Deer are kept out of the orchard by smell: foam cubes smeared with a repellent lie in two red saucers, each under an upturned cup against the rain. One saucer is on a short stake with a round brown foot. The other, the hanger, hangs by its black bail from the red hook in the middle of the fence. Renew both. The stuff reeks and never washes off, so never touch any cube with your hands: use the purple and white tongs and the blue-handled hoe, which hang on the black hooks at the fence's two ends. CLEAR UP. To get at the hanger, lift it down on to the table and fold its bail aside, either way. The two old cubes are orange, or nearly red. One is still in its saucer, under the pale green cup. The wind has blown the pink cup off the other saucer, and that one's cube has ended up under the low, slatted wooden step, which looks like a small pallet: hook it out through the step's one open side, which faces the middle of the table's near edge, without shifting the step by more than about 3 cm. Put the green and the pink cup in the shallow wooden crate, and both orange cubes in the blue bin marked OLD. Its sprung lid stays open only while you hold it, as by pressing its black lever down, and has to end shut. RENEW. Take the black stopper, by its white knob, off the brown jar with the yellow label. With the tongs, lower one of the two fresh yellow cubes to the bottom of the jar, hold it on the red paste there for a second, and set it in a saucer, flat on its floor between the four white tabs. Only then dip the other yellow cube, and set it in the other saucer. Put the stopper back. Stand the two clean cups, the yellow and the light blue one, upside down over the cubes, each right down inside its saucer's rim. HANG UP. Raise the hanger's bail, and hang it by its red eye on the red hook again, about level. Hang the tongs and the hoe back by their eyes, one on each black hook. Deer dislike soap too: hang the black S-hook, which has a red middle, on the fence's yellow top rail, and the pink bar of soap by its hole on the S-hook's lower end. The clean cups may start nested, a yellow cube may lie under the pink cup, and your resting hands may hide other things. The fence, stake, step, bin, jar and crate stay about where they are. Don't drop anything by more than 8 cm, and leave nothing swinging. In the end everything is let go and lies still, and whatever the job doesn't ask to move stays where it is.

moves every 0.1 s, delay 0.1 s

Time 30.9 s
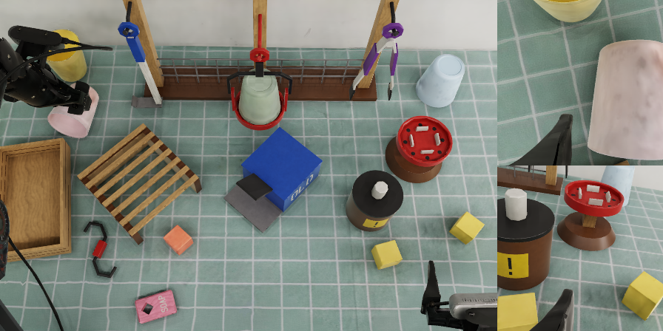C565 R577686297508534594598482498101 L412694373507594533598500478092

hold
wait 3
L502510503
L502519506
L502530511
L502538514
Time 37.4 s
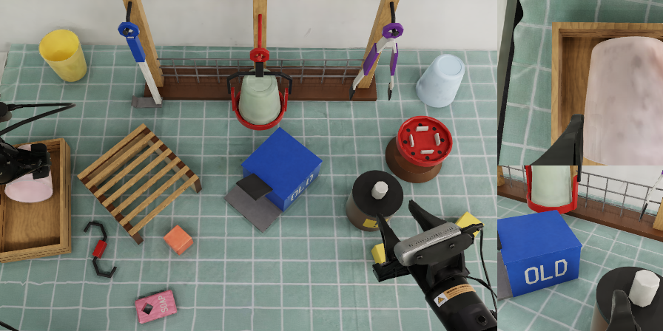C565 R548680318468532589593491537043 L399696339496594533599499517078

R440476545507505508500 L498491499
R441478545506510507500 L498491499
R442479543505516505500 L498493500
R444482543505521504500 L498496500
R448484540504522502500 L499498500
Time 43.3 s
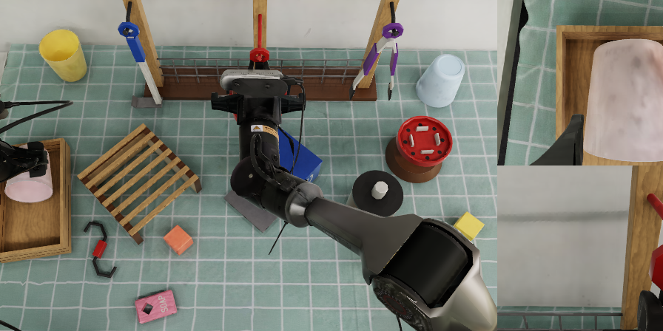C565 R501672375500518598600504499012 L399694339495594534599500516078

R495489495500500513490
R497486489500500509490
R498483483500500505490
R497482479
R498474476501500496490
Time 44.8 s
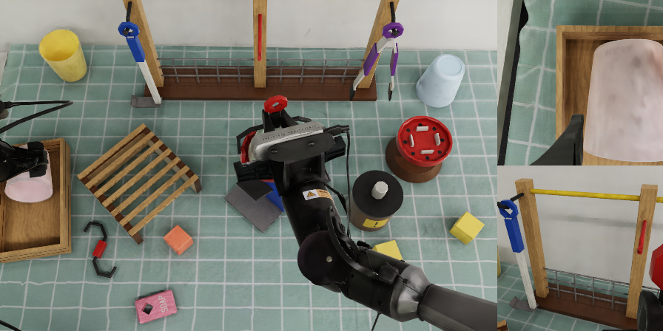C565 R505651338470520593595501531013 L399694339495594534599500516078

R482492426504464500490
R485502427504466500490
R488510429504469500490
R491518437503473500490
R493522444503476500490
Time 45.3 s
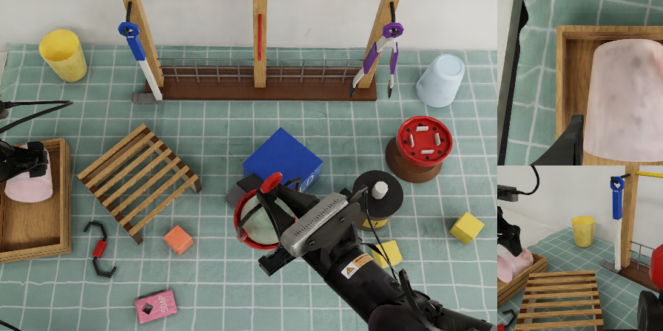C565 R502655312434519573575502566013 L399694339495594534599500516078

R494523452503478500490
R495522456503479500490
R496522460503480500490
R497522463503481500490
R497520473503486501490
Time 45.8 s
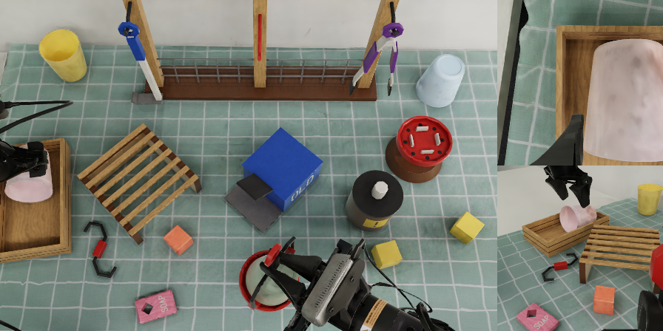C565 R503670295418523553554501584013 L399694339495594534599500516078

R495518482503489502490
R493515490503493502490
R492513495503496503490
R492511497504497503490
R493509498504498502490
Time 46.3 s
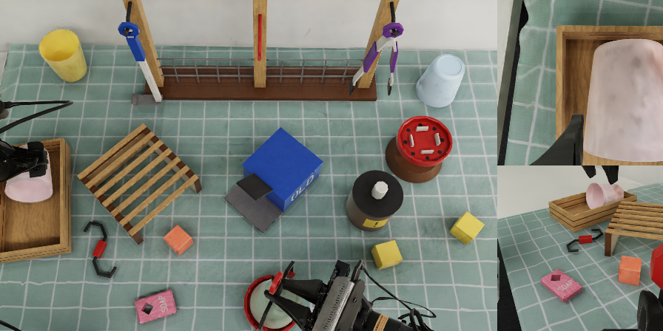C565 R504681289414523545546503589013 L399694339495594534599500516078

R493506498504498502490
R493507499504498501490
R494505499503498500490
R495504498502498499490
R496504498502498498490
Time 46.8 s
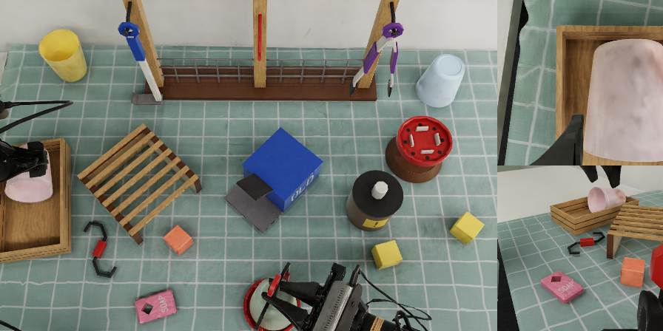C565 R503684289413519545546502589013 L399694339495594534599500516078

R496504498501498498490
R496504498501498498490
R496504498501498497490
R496504498501498497490
R496503498
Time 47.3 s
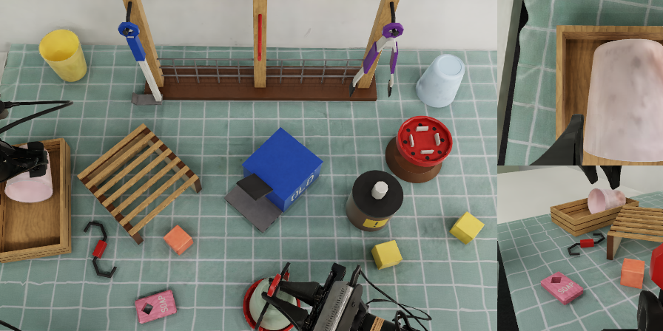C565 R503684289412518545546502589013 L399694339495594534599500516078

R497503499
R498503499
R499503499
R500503499
R500502500
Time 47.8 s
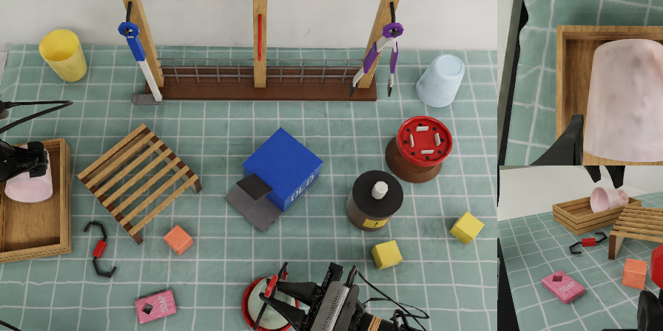C565 R502684289412519544545500589013 L399694339495594534599500516078

R500502500
R501502500
R501502500
R501502500
R499502500499500497490
R498503501497500495490
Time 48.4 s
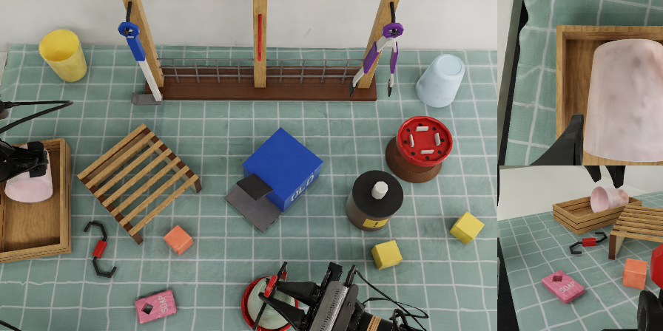C565 R501684289412519544545500590013 L399694339495594534599500516078

R496503502495499491490
R495504503494499488490
R494505503493499484490
R494506504492500482490
R493508504490501480490
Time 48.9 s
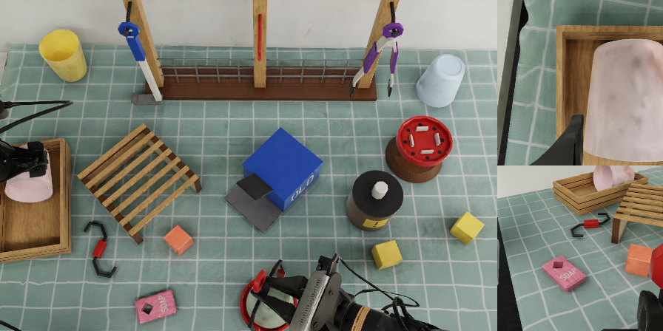C565 R498684291415534541543500590013 L399694339495594534599500516078

R493509504490501479490
R494510504491502479490
R494510504491503479490
R493511504490501478490
R493512503489500477490
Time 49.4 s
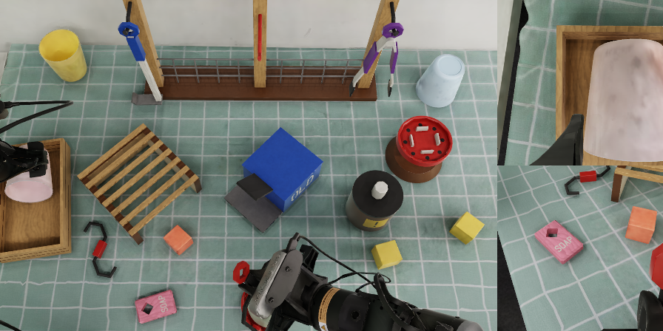C565 R494687293430562536545500589013 L399694339495594534599500516078

R492514502487498475490
R492515502486499474490
R494516502486500472490
R495517502486500472490
R497516502487501474490
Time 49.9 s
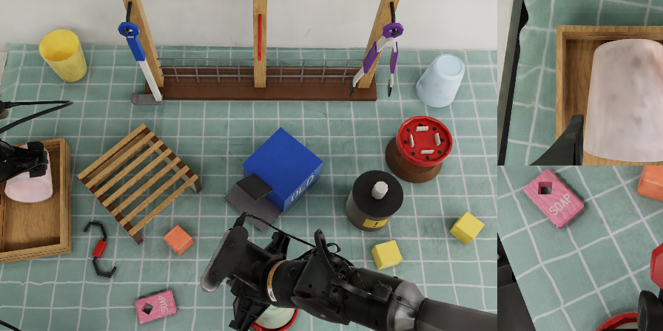C565 R490692295458588520544500590013 L399694339495594534599500516078

R498515501489501476490
R499512500491501480490
R500510500492501484490
R500506500495501491490
R501503500498501496490
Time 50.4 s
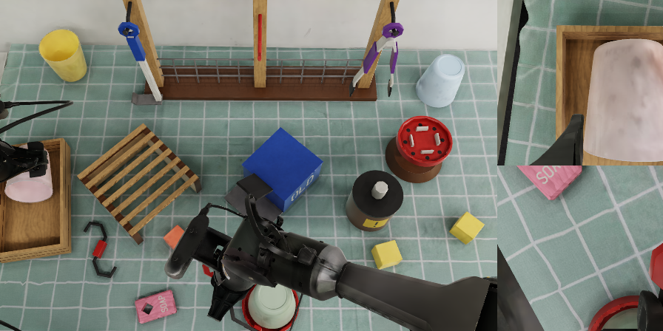C565 R488698296486599506544501590013 L399694339495594534599500516078

hold
hold
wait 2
R499500500500501500525 L505496496500504502500
R499500500500501500525 L511493493500509505500
R500491500500500501518 L527488484500518507500
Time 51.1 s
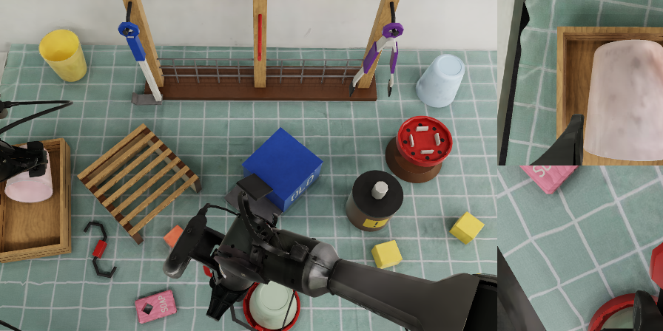C565 R488699296489599505544501590026 L399693339494594535599501515078

R500481500 L542487476499526508500
R501464500504500508500 L558488467498531506500
R502449499507500514500 L567491461497533503500
R515444505510503520500 L573494458497534500500
R530447510512507521500 L575496456497534497500
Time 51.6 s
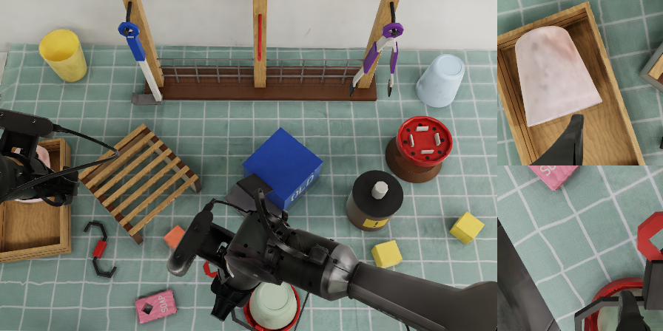C565 R491689295484598508545501589036 L418685329500593538597510477078

R547458519513512521500 L576497456497533495500
R556466526514517521500 L576498456498533493500
R562471530516520521500 L576497455498534492500
R564473530517522520500 L575497454499535492500
R559474528517522519500 L574496454500535491500
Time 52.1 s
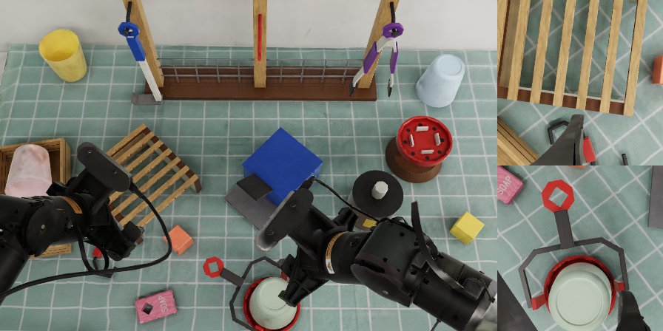C565 R514675301465589529563499578036 L449682312524592532575504434078

R554475525517521517500 L572497454500535491500
R540479519515517514500 L572497455501534490500
R528482514513512510500 L573496457503534489500
R513487509509506507500 L571503462503530490500
R504490506506503505500 L569510466503527491500
